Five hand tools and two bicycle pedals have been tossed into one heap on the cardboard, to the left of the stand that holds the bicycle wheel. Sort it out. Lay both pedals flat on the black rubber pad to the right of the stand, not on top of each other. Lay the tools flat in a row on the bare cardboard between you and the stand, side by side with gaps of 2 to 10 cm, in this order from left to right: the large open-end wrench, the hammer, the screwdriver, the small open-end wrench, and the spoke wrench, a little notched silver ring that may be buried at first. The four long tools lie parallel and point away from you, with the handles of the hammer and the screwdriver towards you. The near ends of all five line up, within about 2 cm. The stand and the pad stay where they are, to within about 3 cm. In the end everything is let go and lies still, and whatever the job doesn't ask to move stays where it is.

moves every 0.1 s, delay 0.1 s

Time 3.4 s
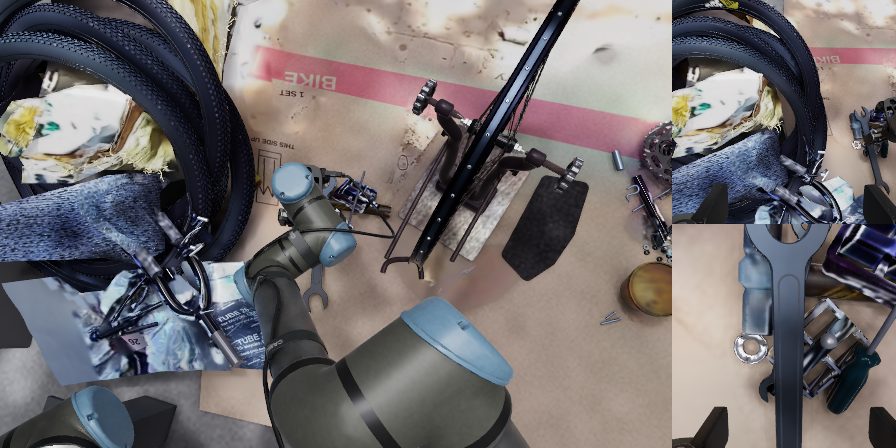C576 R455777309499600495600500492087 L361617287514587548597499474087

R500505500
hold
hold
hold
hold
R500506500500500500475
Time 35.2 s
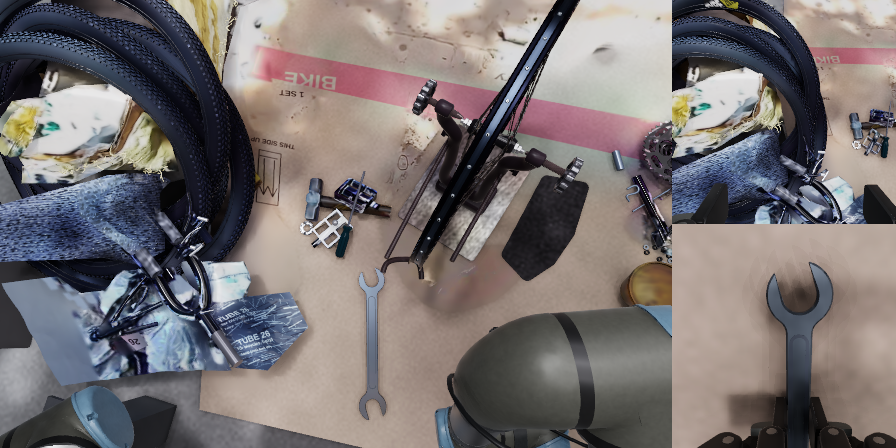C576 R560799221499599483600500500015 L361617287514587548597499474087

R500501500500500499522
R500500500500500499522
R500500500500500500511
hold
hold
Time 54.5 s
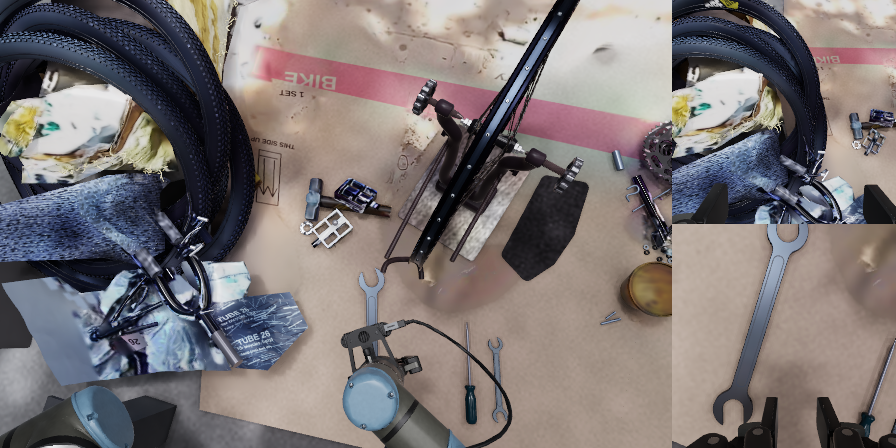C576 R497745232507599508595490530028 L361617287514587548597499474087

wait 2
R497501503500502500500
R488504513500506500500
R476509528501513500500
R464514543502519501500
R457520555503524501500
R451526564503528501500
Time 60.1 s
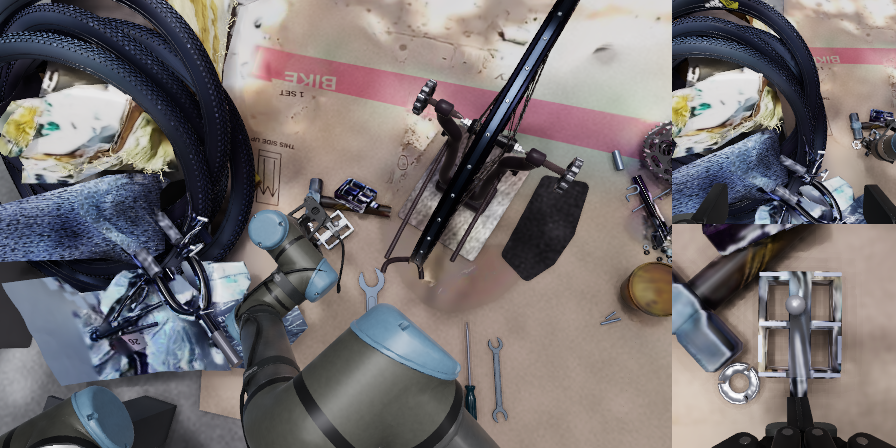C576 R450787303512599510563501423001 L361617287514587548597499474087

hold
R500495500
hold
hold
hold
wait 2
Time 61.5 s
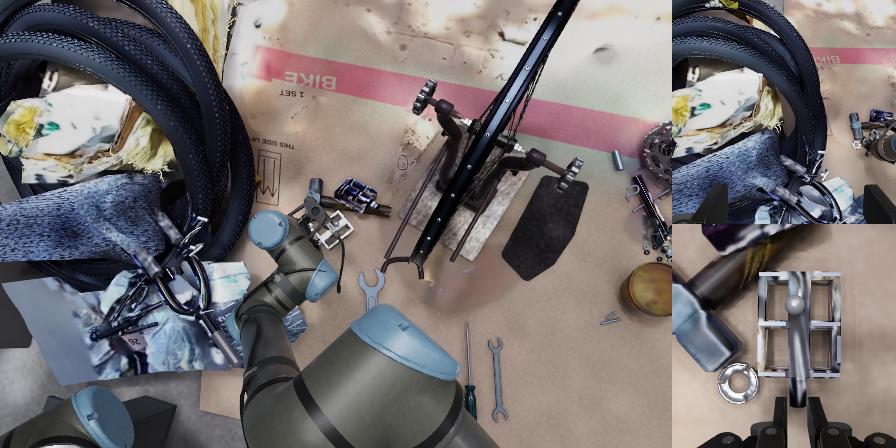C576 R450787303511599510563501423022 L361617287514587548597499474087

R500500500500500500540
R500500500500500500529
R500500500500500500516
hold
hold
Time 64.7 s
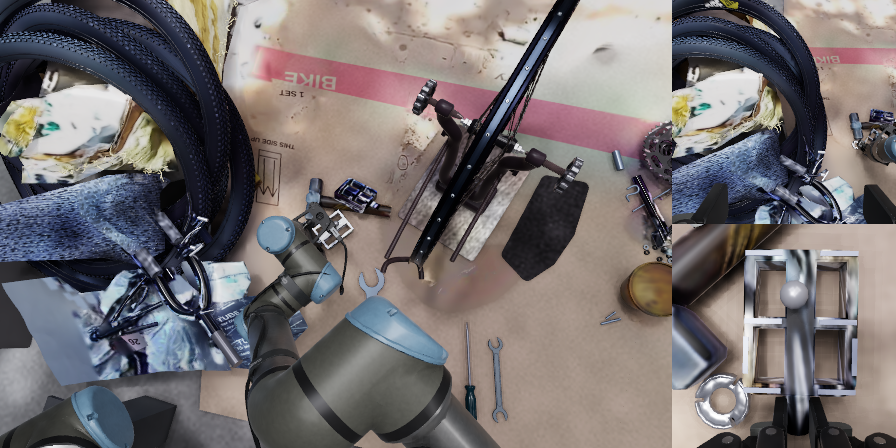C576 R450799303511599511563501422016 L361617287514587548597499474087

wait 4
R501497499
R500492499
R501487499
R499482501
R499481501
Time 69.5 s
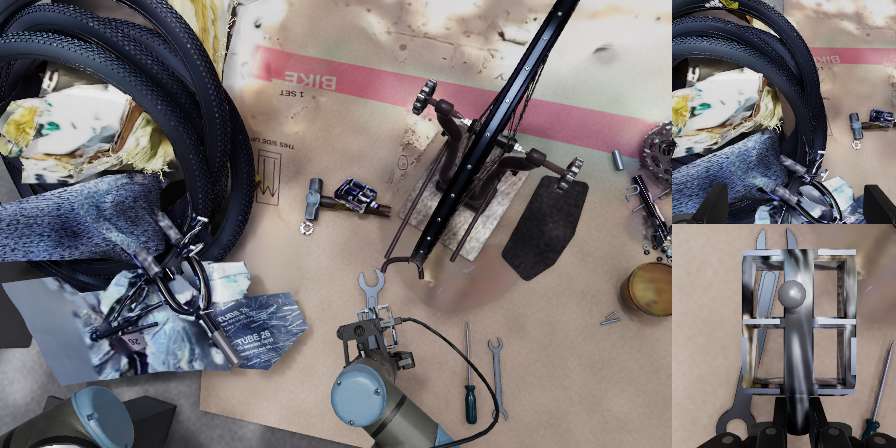C576 R495746235510599512597487523016 L361617287514587548597499474087

hold
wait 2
R503501502
R514504508499500501490
R530509516499500502490
R547513524499500504490
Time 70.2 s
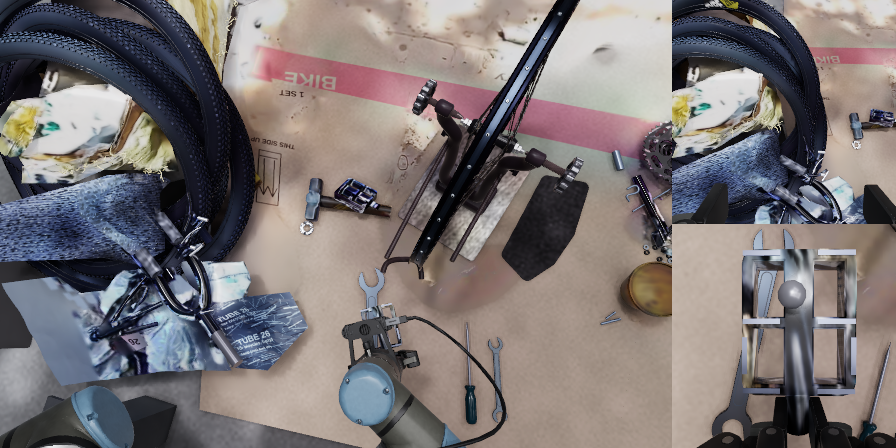C576 R498746237509599511597489523016 L361617287514587548597499474087

R560516526499501505490
R572518526500501505490
R580519521501501505490
R585519516503500505490
R584518508504500505490
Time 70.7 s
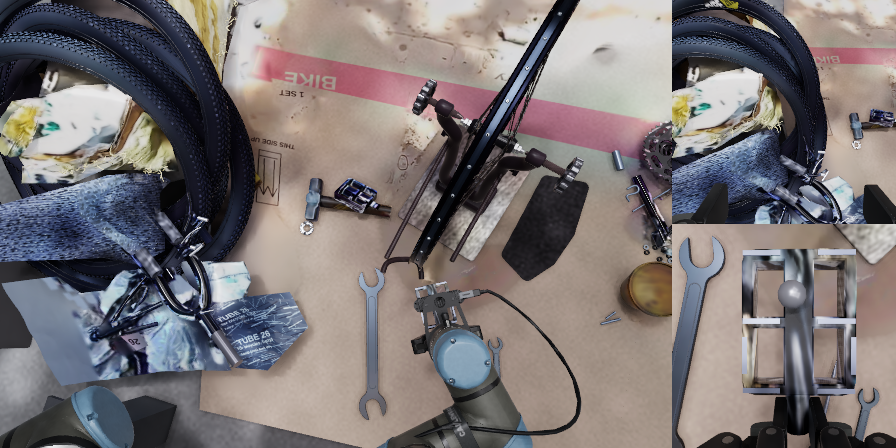C576 R529753248501599512598496522016 L361617287514587548597499474087

R579517502505500504490
R569514496504500502490
R553511495503500501490
R533507495
R514504498
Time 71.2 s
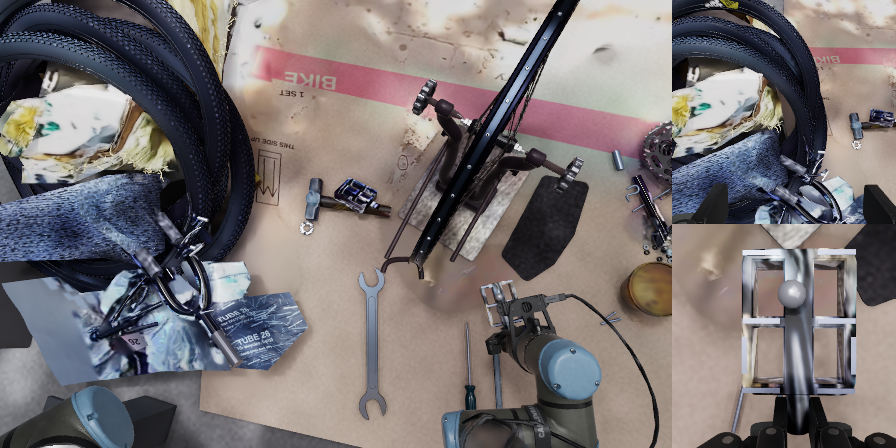C576 R560760248497598518598499522016 L361617287514587548597499474087

R503501499
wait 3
R501503503500501500490
R504507514
R510513530501503500490
R516520545500504500490
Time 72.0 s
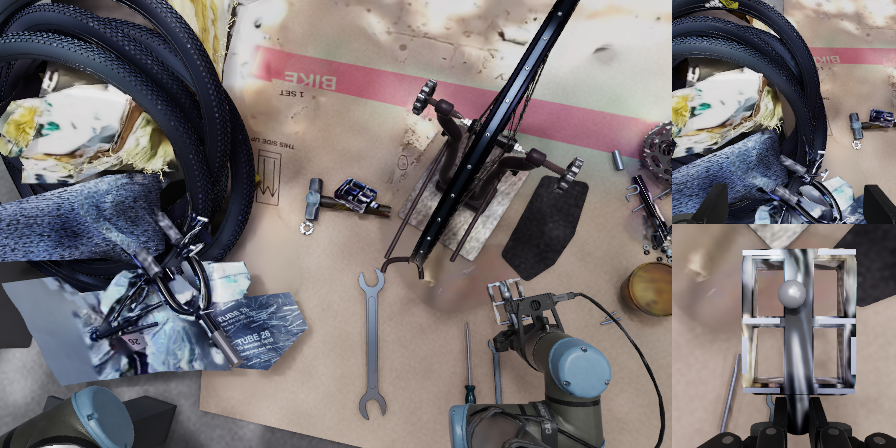C576 R563761251497598519598499521016 L361617287514587548597499474087

R522526556500506500490
R528530564500506500490
R534532568500507500490
R539533569499507500490
R543534568499507500490
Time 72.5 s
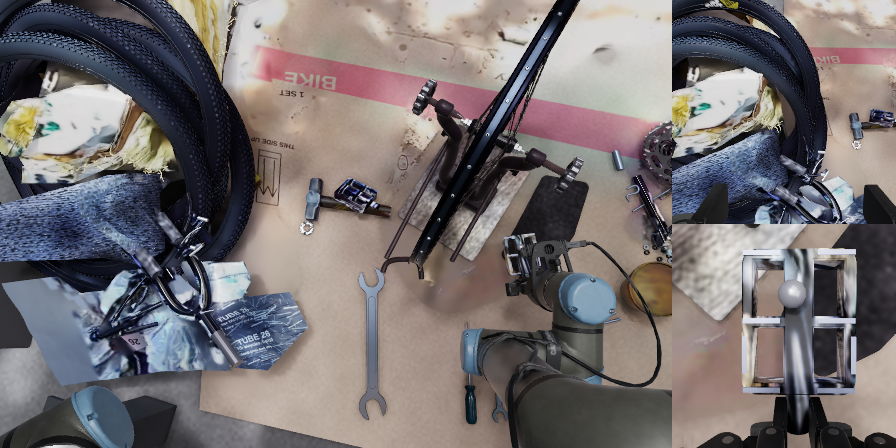C576 R575773279498598519599499512016 L361617287514587548597499474087

R546533564500507500490
R548532558500507500490
R546529550500507500490
R543525541500506500490
R537521532500505500490
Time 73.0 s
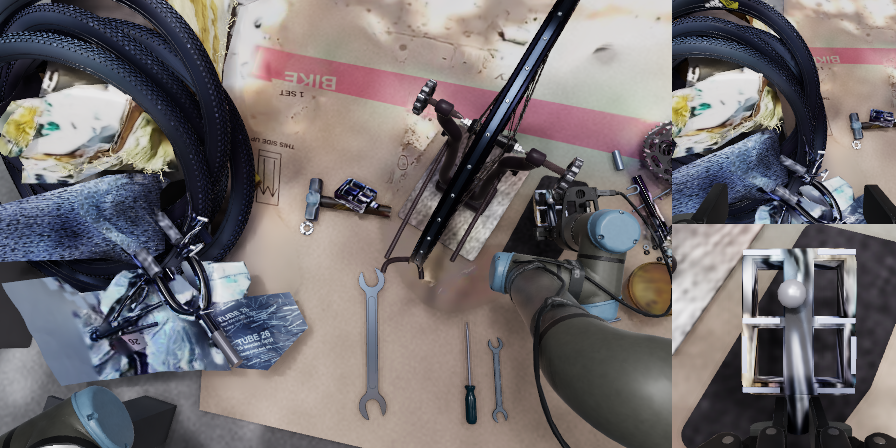C576 R595787307501598519600499501016 L361617287514587548597499474087

R529516523499504500490
R518511513
R508505504
R502502500
hold
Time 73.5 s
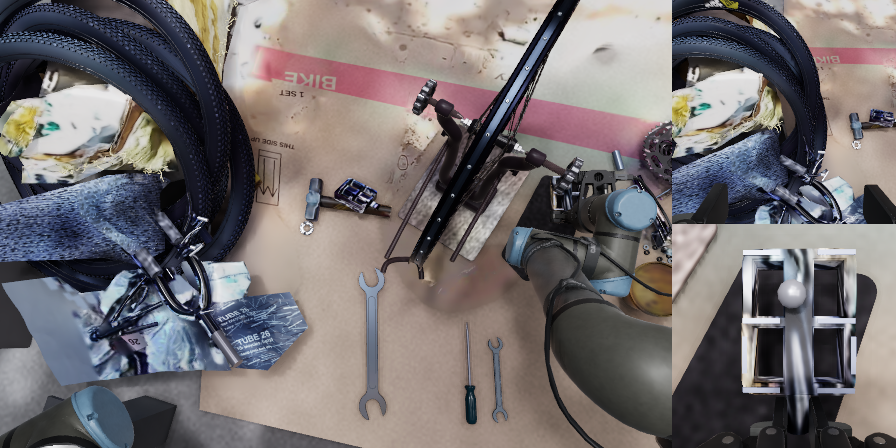C576 R605792315501598519600499496016 L361617287514587548597499474087

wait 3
R500507499
R500511499
R500512500
R500509501
R500508501
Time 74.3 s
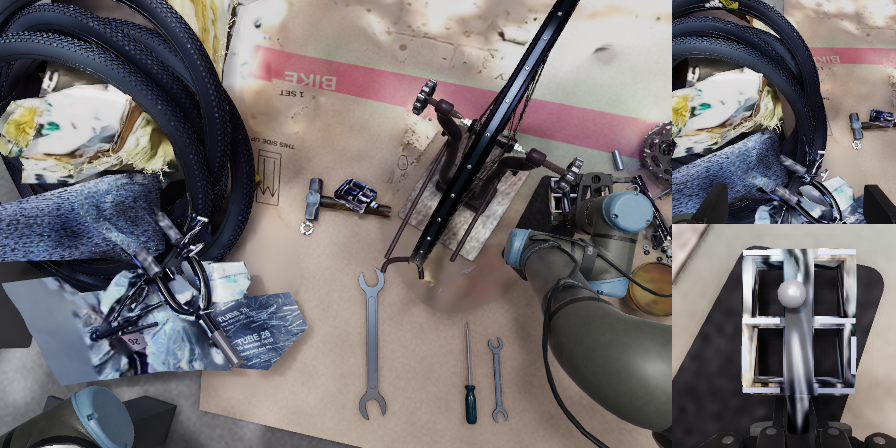C576 R605796315501598518600499496016 L361617287514587548597499474087

R500507500
R500505500
R501503501501500499522
R501501501501500499522
R500500501500500500522
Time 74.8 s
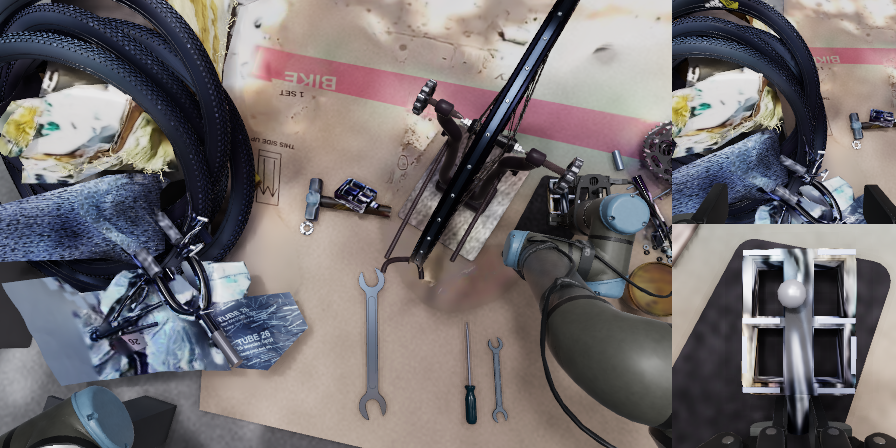C576 R605798315502598519600499496021 L361617287514587548597499474087

R499500499500500500511
hold
hold
hold
hold
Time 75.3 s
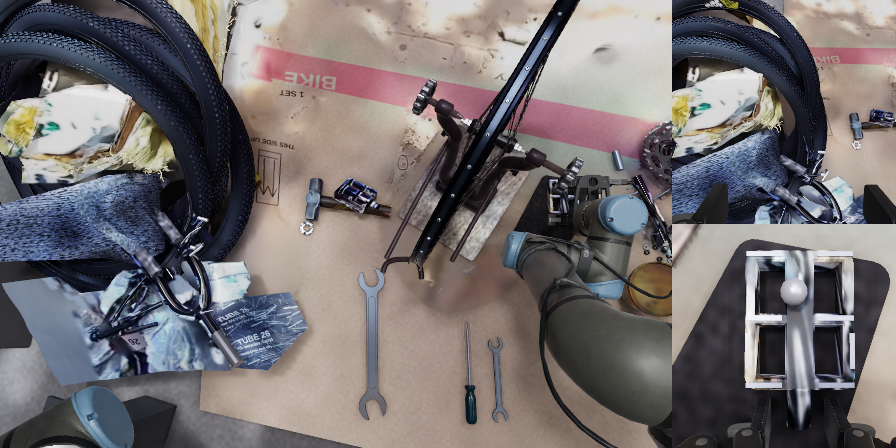C576 R605798315502598519600499496037 L361617287514587548597499474087

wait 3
R500497501
R500495500
R500490499500500500536
R500487498499500501536
R500484499500500501534
R500484498500500500521
R500487498500500500508
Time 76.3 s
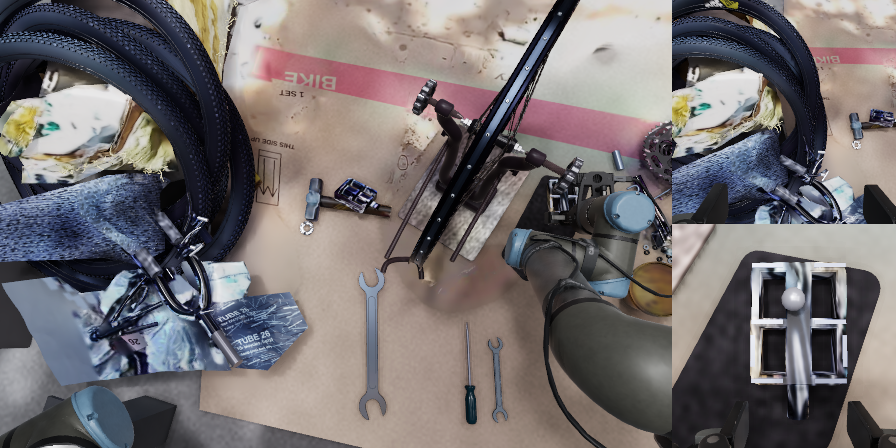C576 R605793315501598519600499496069 L361617287514587548597499474087

R501493499
hold
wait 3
R498498497499499499500
R492492489498496499500
R483483476496493499500
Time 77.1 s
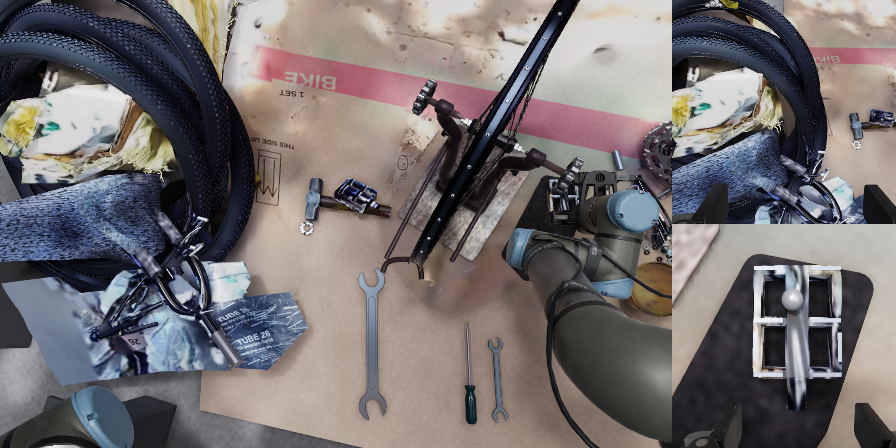C576 R604790314502598518600499497073 L361617287514587548597499474087

R474474463495489500500
R467468450493487500500
R463463439492484500500
R461460428491483500500
R461459419491481501500
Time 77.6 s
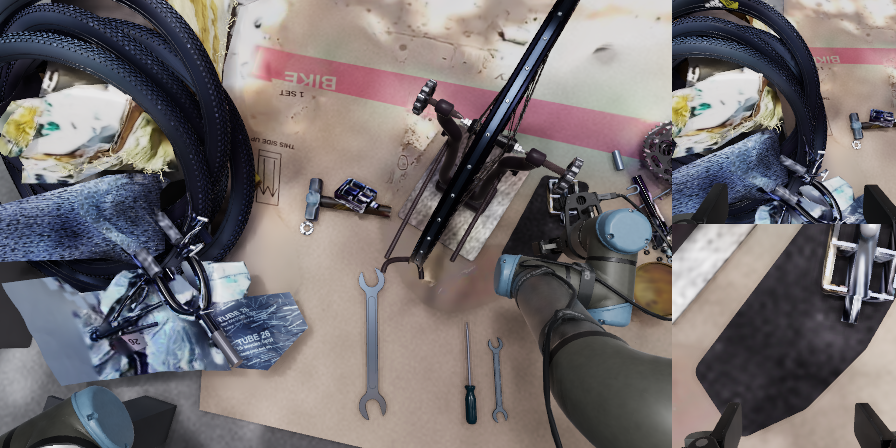C576 R591777293499600508599499516073 L361617287514587548597499474087

R463461413490481501500
R466464410491481501500
R471468412491483501500
R476473417492485501500
R482479429493487501500
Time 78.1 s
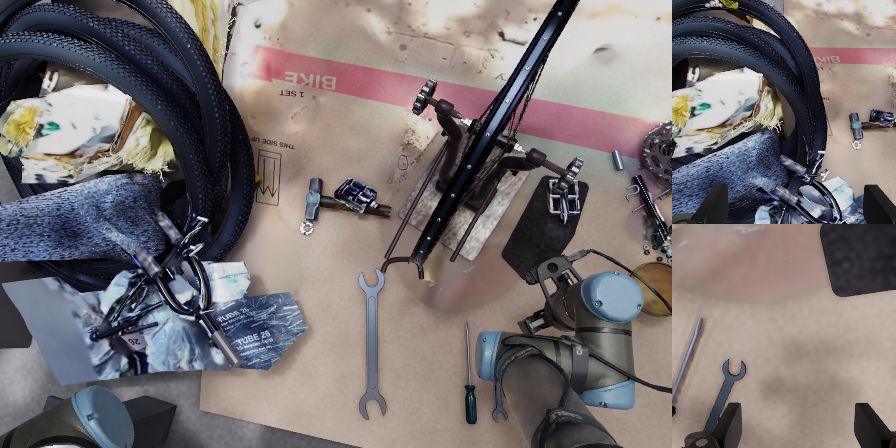C576 R576760253497600493590505543073 L361617287514587548597499474087

R487485444495490501500
R493491465497494501500
R497496485
R499499496
hold
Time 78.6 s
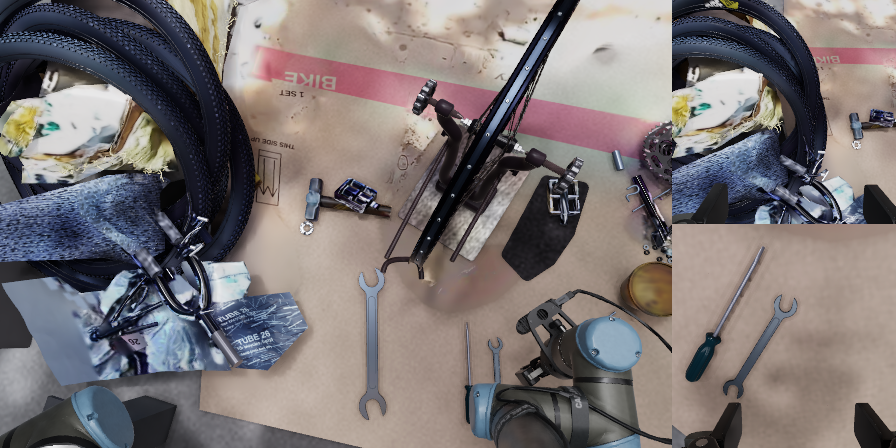C576 R572755234497599487584509553073 L361617287514587548597499474087

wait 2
R495499501500498500500
R483497504499494500500
R465494507497489500500
R447490508496483499500
R433487507495479499500
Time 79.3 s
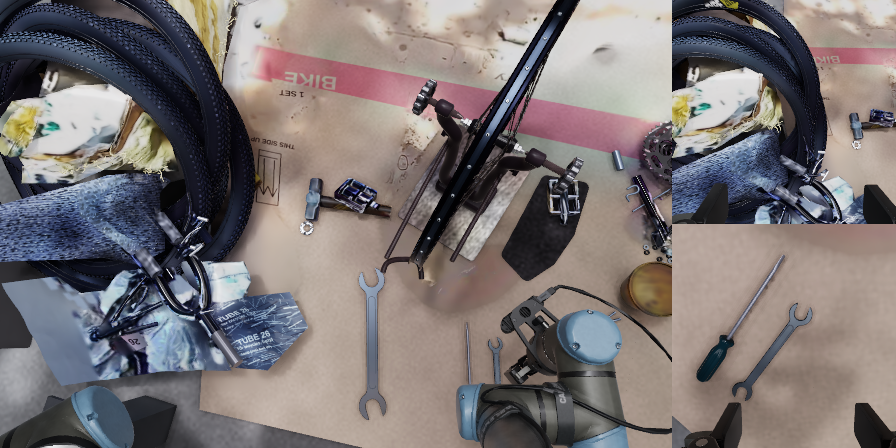C576 R563754235499599484579511560073 L361617287514587548597499474087

R423484502494475499500
R417482495493473498500
R414480488494471497500
R416480480494471497500
R422480474494472497500
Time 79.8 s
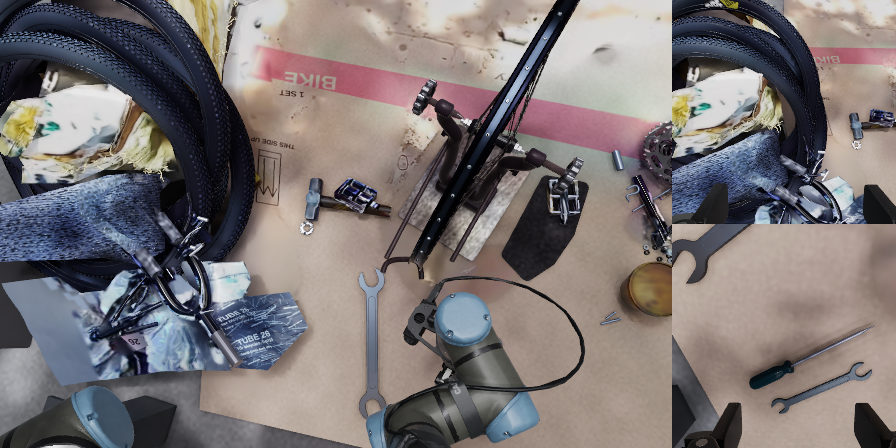C576 R527746233510597476549516586073 L361617287514587548597499474087

R430480469494474496500
R441481468496476496500
R453484470497480496500
R466488476498484497500
R480493484498490498500
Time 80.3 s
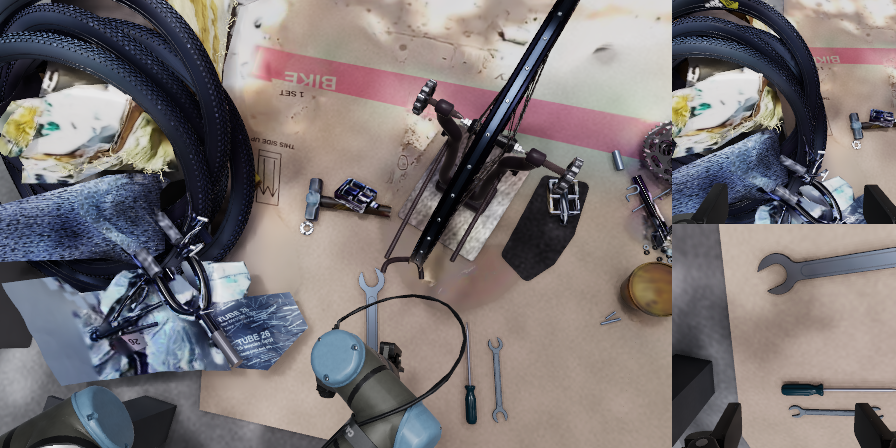C576 R499738219525594476514521597073 L361617287514587548597499474087

R491497494499496499500
R498499499
hold
hold
hold
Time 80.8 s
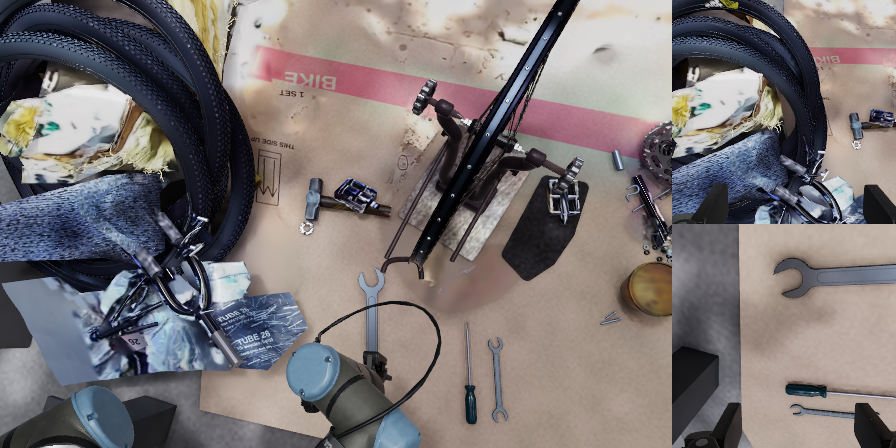C576 R496736217528593476509522597073 L361617287514587548597499474087

R499501502
R494501508500501500500
R487502518500502500500
R480502529500503500500
R476504539500504500500
R472506548500506500500
R471510557500507500500
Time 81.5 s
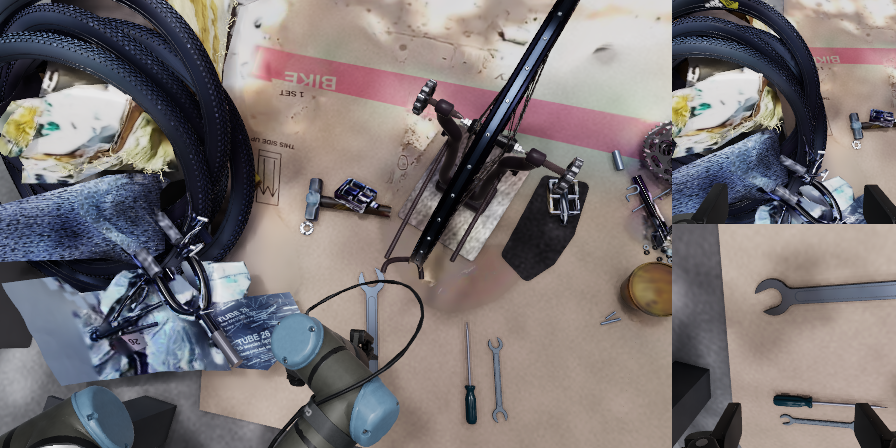C576 R488737228526593475513522597073 L361617287514587548597499474087

R471512564500507500500
R473516570500507500500
R476519574500508500500
R481523577500509500500
R486526579500509500500
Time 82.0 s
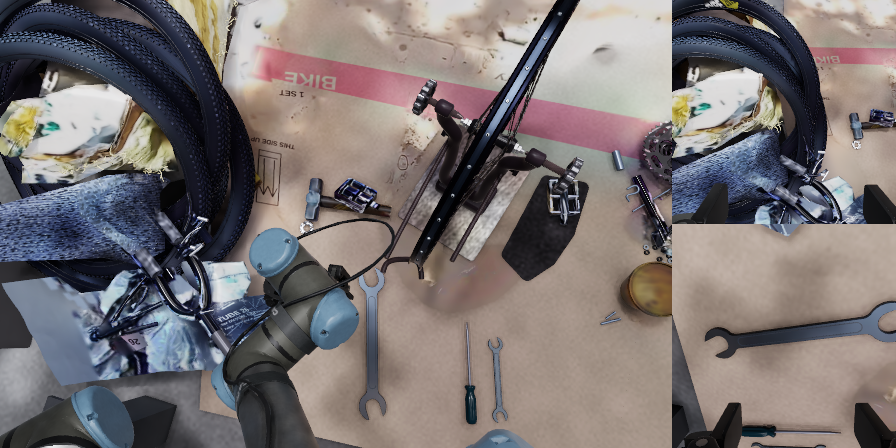C576 R474743259523593472524522594073 L361617287514587548597499474087

R492529579500509499500
R499532578500509499500
R506534575500509500500
R512536570499508500500
R517537564499508500500
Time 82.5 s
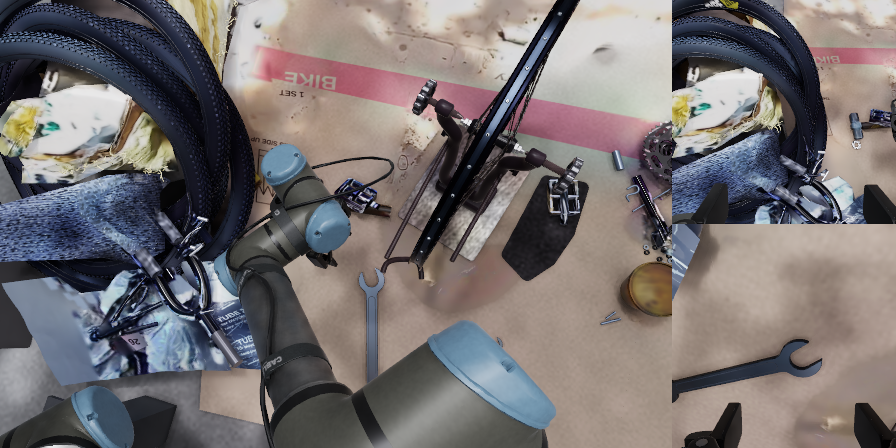C576 R472757295519593470538522590073 L361617287514587548597499474087

R521537558499508500500
R524535551500508500500
R525533543500507500500
R525530535500506499500
R524526529500505499500
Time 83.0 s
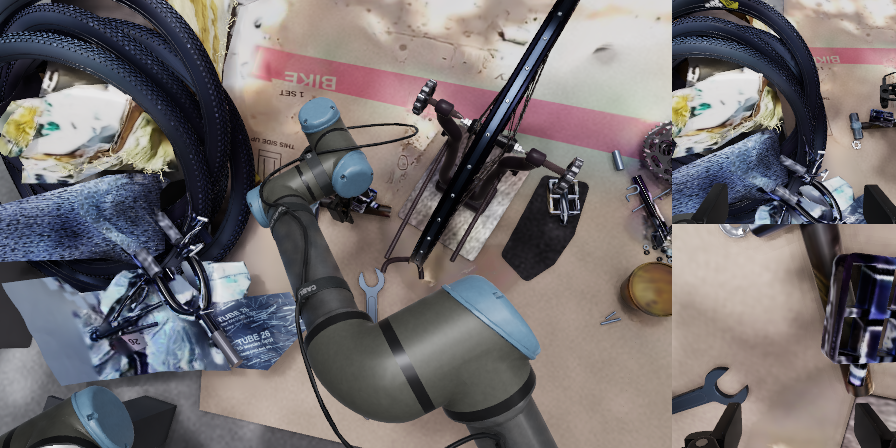C576 R481772320515593467548522585073 L361617287514587548597499474087

R520522522500504500500
R516517515500503500500
R510511508
R505505503
R502502500
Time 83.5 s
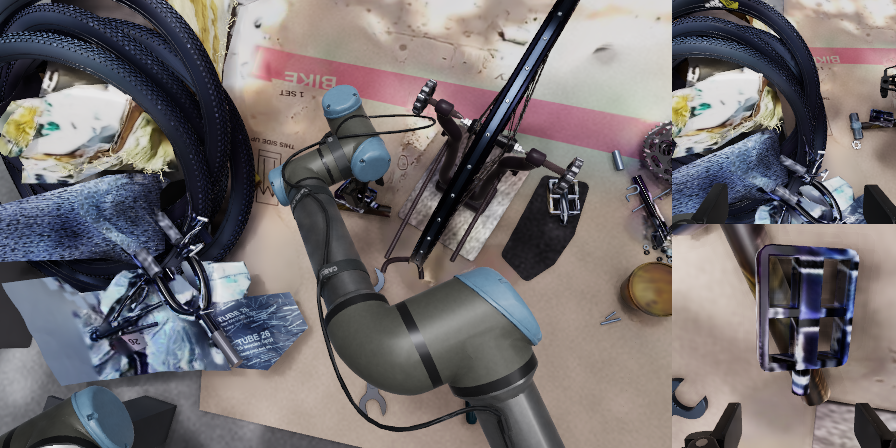C576 R488779328513593467552522582073 L361617287514587548597499474087

R502502500
R501502500
hold
hold
hold
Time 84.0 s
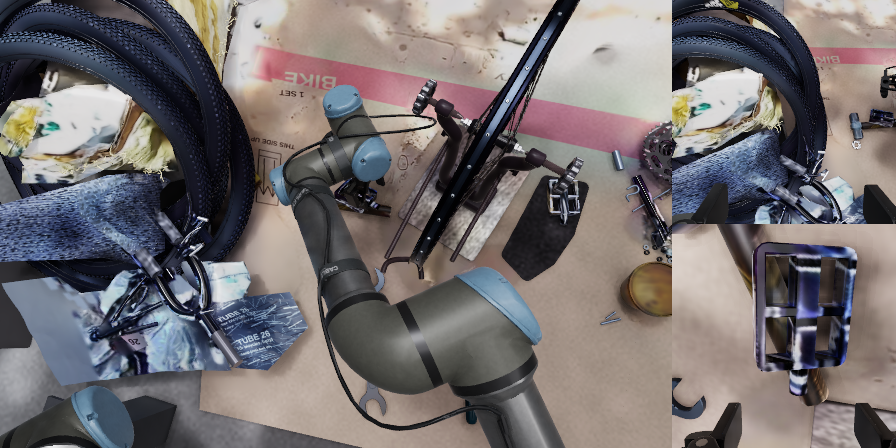C576 R489780328514593466552522582073 L361617287514587548597499474087

hold
R501506499500501501480
R501512499501502502480
R501516498502503502481
R501512498
R501511497
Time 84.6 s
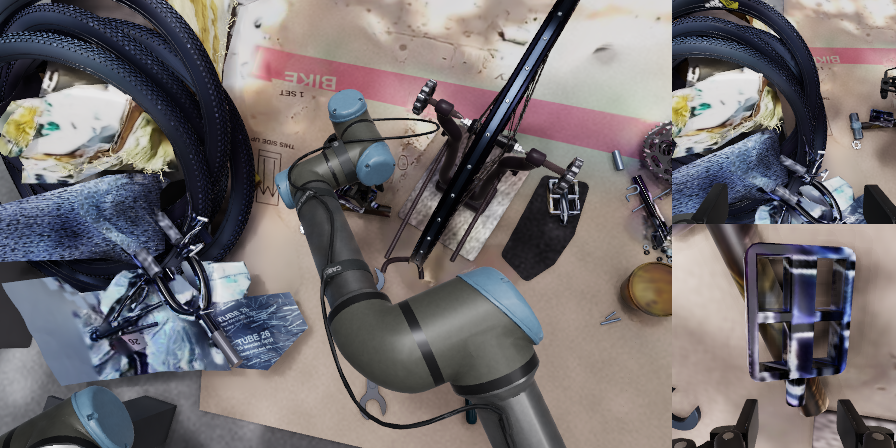C576 R489784328511594468554522581053 L361617287514587548597499474087

R501512496
R502516494
R502514495
R501511496
R501510497
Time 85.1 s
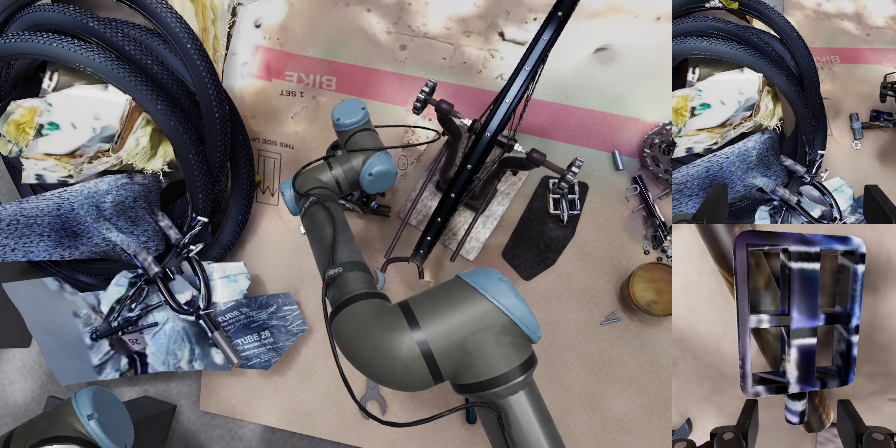C576 R490789326511594468554521581053 L361617287514587548597499474087

R501508497
R500506497
R500503498500500501460
R500502499500500501460
R499500500500500500460
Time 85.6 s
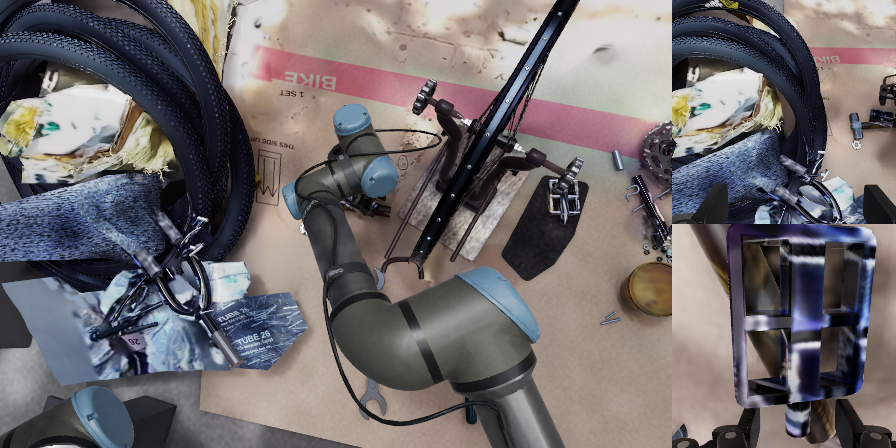C576 R490792325511594468554522581043 L361617287514587548597499474087

R500499501500500500466
R500499500500500500482
R500500500500500500485
R500500500500500500485
R500499500500500500485
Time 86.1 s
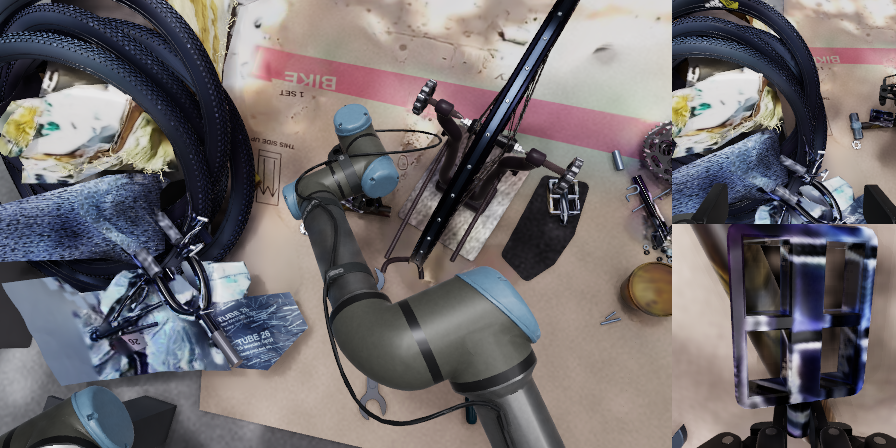C576 R490792325511594468554522581016 L361617287514587548597499474087

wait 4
R500495501
R500491501
R500485501
R500483500
R500482500
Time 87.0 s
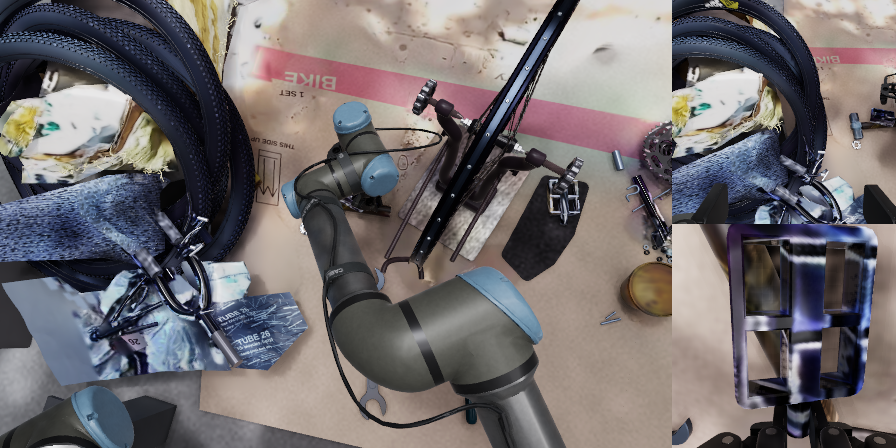C576 R490789325511594468554522581016 L361617287514587548597499474087

R500483500
R500486501
R500492501
R500497501
hold
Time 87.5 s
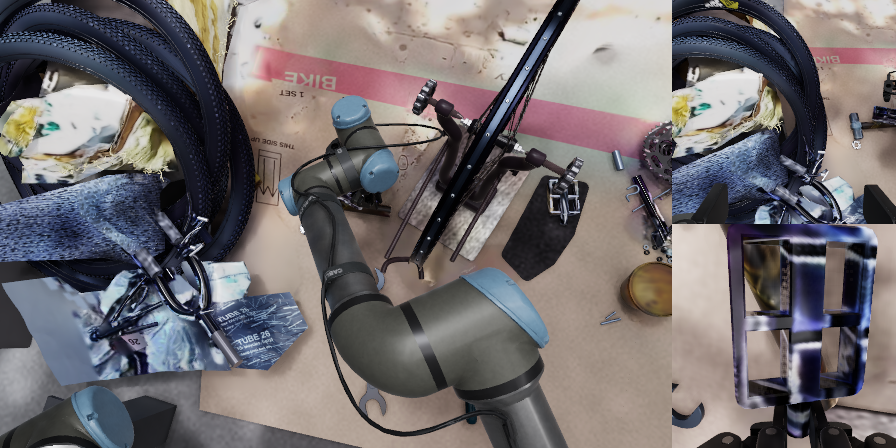C576 R490784325511594468554522581016 L361617287514587548597499474087

hold
R498497499
R494491494500497500490
R489483487499494501490
R483474479499491502490
R479467471499489503490
R476460462500487503490
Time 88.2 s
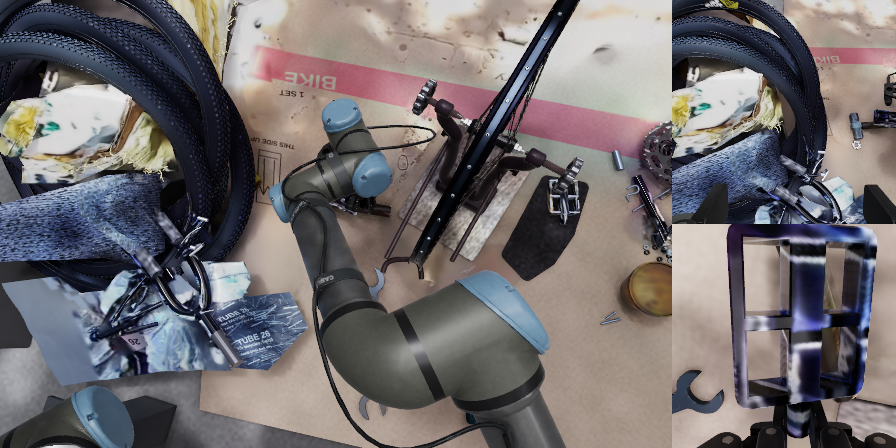C576 R486777319512594467547524585016 L361617287514587548597499474087

R477456454499484503490
R479452446499483503490
R483452438499481503490
R488452430499481504490
R494454425498480504490
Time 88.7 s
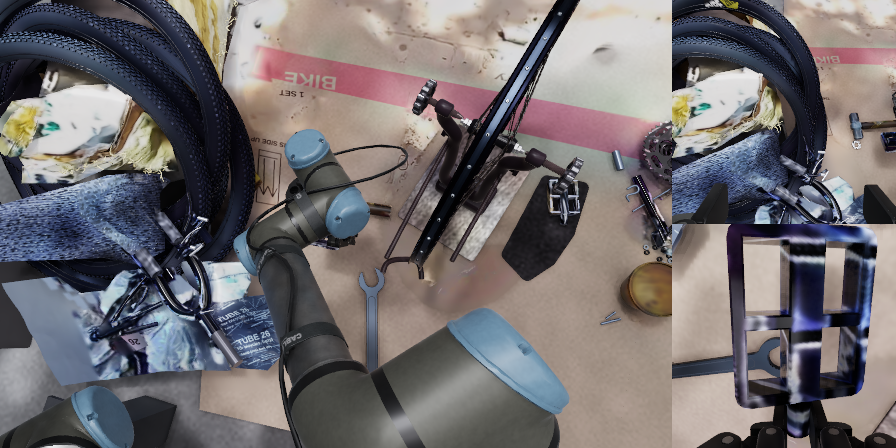C576 R477756295515594469523527594016 L361617287514587548597499474087

R501457421498480504490
R507462419498480503490
R514467420499481503490
R518472424498482503490
R522477429498483503490
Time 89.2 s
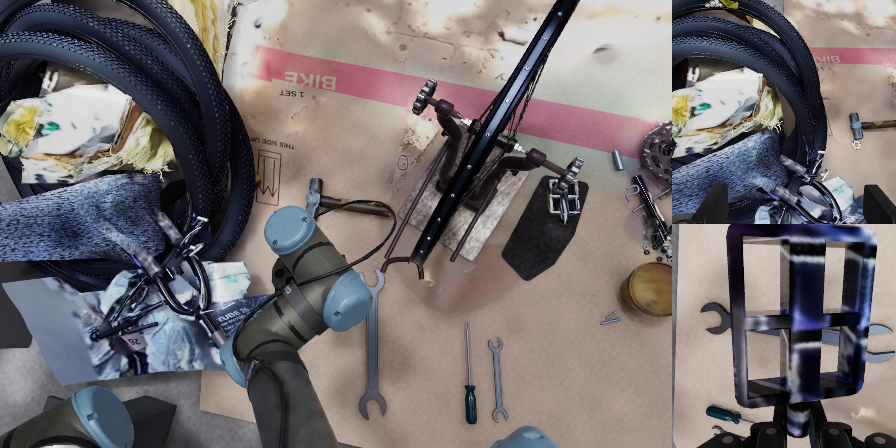C576 R480738259519594472491530595016 L361617287514587548597499474087

R523483435498485502490
R523488444499487502490
R521492455499489502490
R517495467499492502490
R511497479499495501490
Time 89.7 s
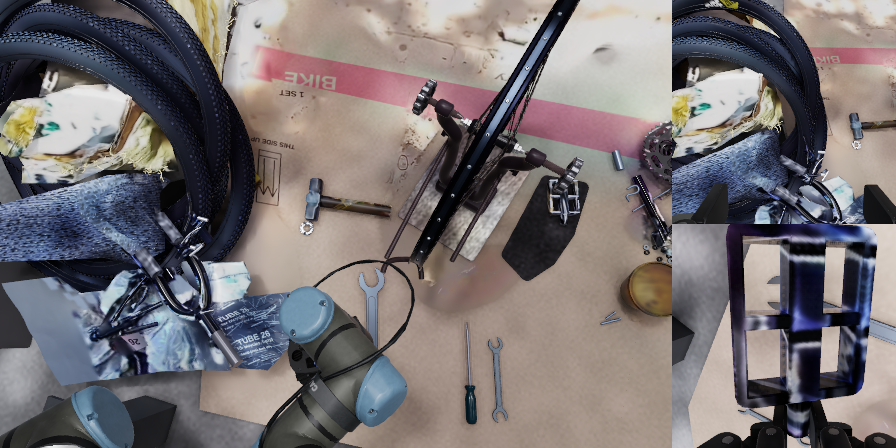C576 R490731232522594474470532590016 L361617287514587548597499474087

R505499491
R501500498
hold
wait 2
R507504502500502500490
R525513507500507500490
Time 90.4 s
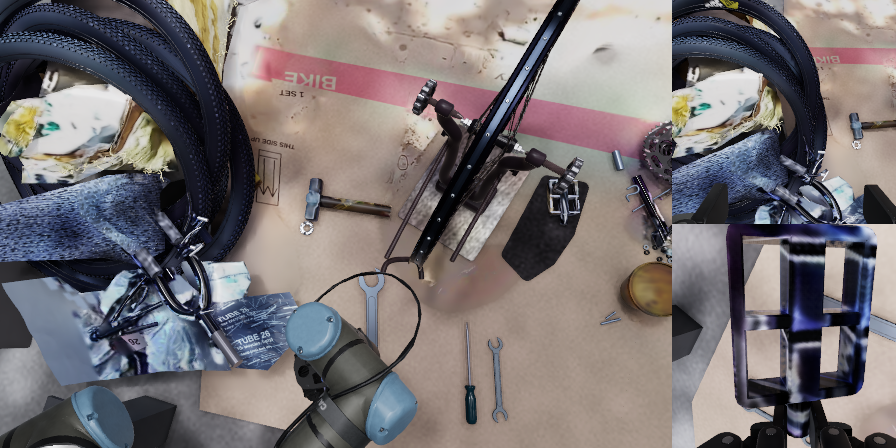C576 R492731229522594474467532589016 L361617287514587548597499474087

R550525511500515500490
R574536511500521499490
R589541505500526499490
R596543495500527500490
R593540485500527500490
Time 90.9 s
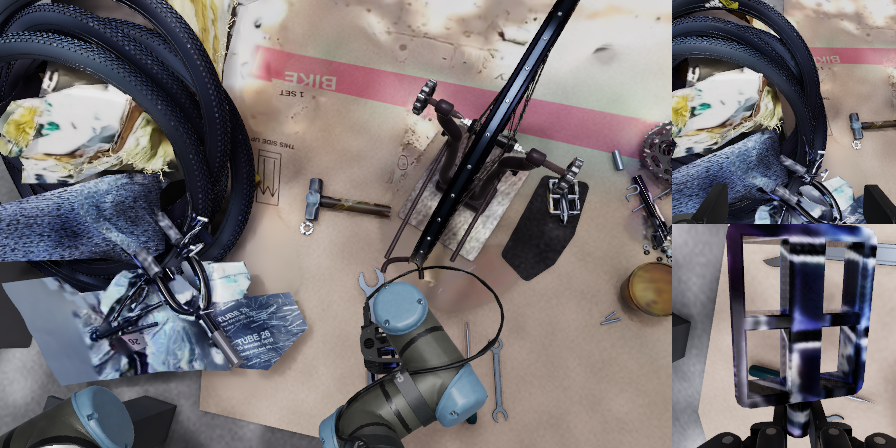C576 R520744233514594469494532595016 L361617287514587548597499474087

R582535477500524500490
R564526476500520500490
R540516482500513500490
R517507491499506500490
R504502497
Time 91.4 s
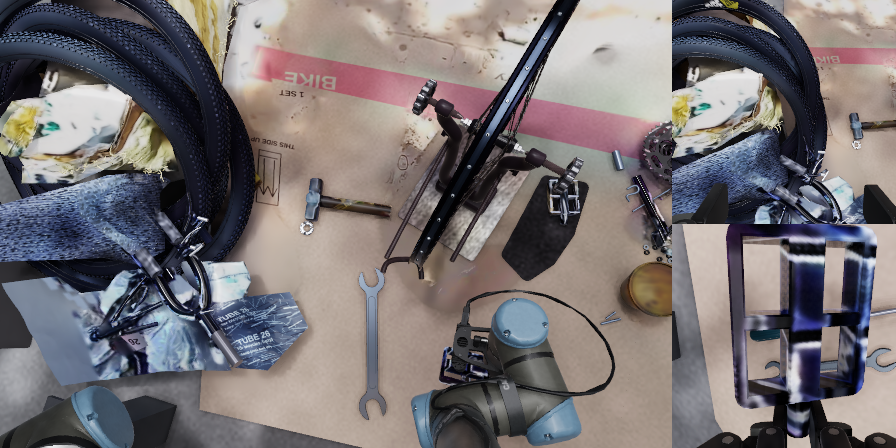C576 R550756225504594466523532592016 L361617287514587548597499474087

hold
hold
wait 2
R502505510502501500490
R511515538507503499490
R525529575515506497490
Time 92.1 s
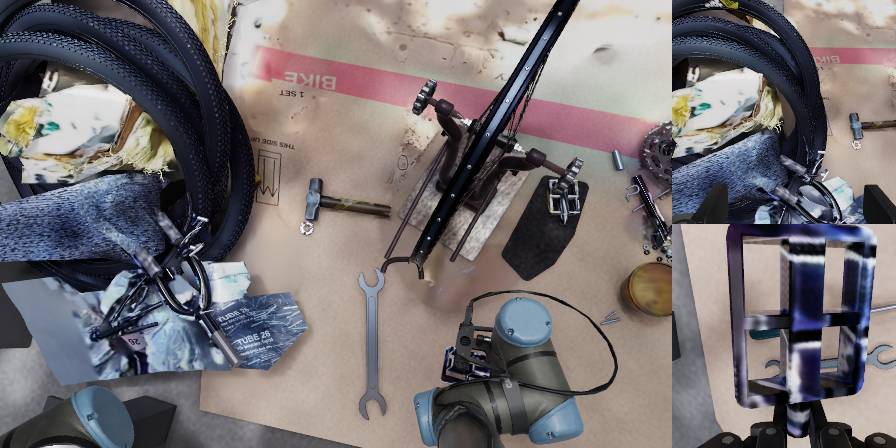C576 R551758227503594467525531592016 L361617287514587548597499474087

R543542605521509494490
R561551619524511492490
R578556618525513490490
R588555603525514490490
R587550581523513490490
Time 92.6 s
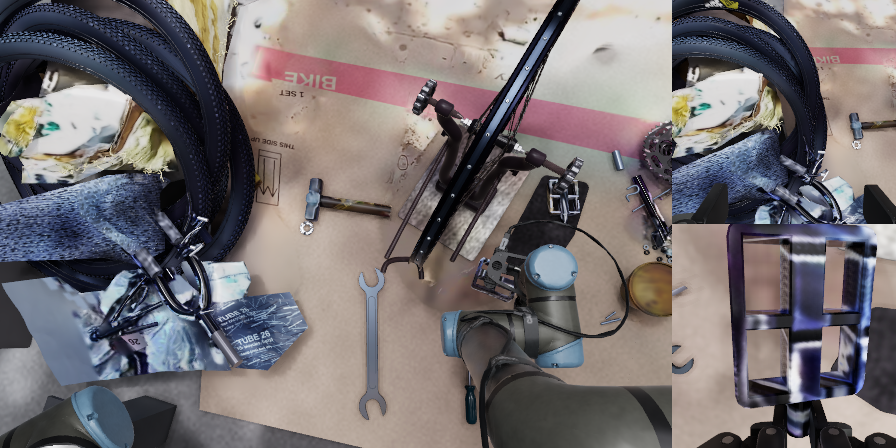C576 R576778275511599500541495591016 L361617287514587548597499474087

R574540556518511491490
R550526532511507494490
R523511512504504497490
R506502503
hold
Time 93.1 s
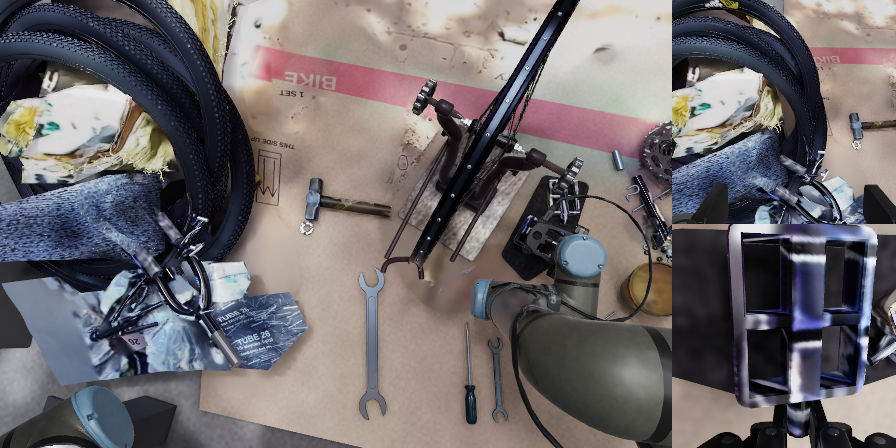C576 R601792295522596519550473582016 L361617287514587548597499474087

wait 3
R500505501
R500511501501499500490
R500512500
R500510499
R500508499
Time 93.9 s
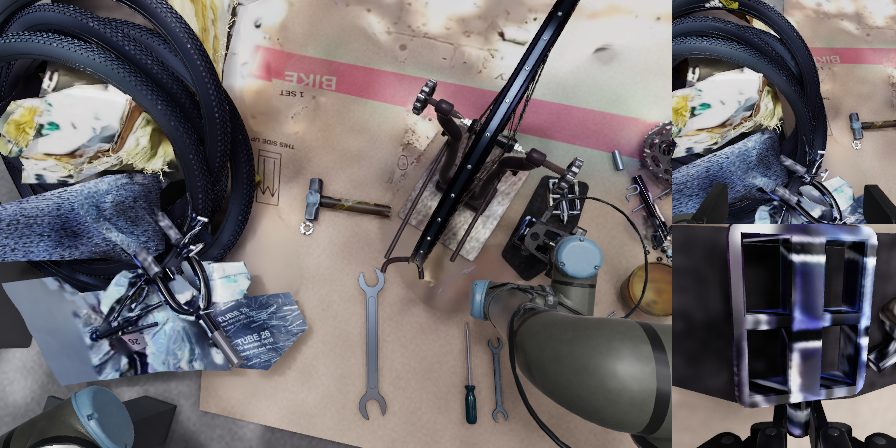C576 R601795295522596519550472582016 L361617287514587548597499474087

R500508499
R500506499
R500503500500500500522
R500502500500500500522
R500501500500500500522
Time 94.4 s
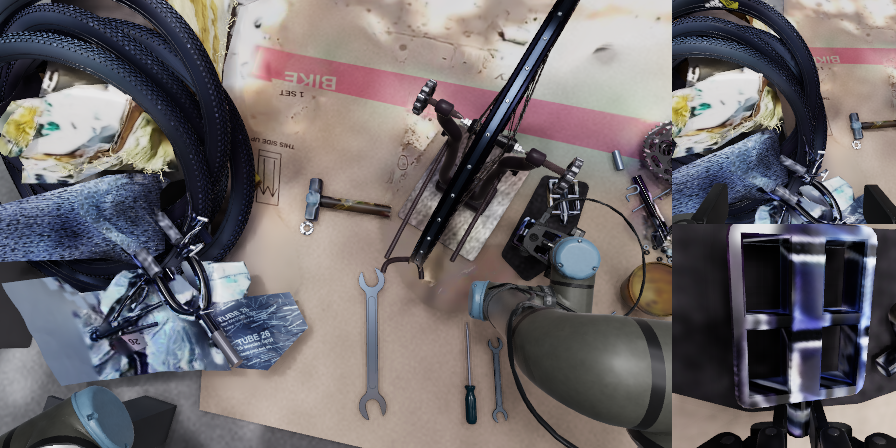C576 R601797295522596519550472582021 L361617287514587548597499474087

R500501499500500500512
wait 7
R500498500
R500496500
R499490500500500500536
R499485501500500500536
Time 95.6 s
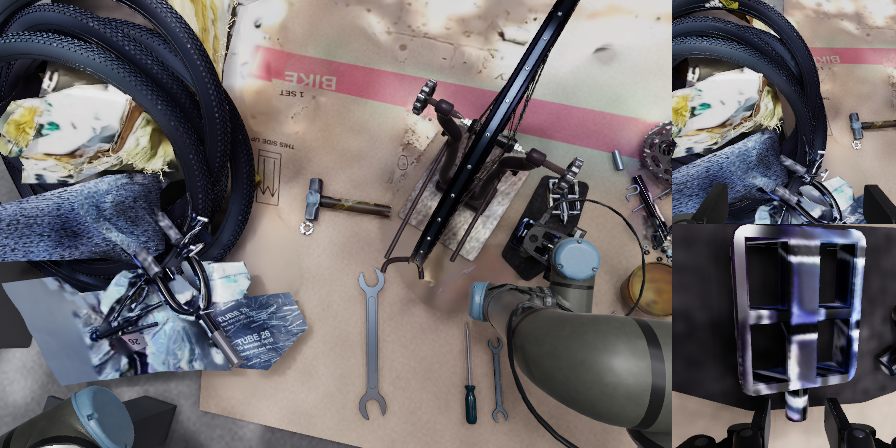C576 R600797295522596519550472582039 L361617287514587548597499474087

R499481501500500500534
R499481501500500500520
R499481500501500500507
R498482500
R499488501
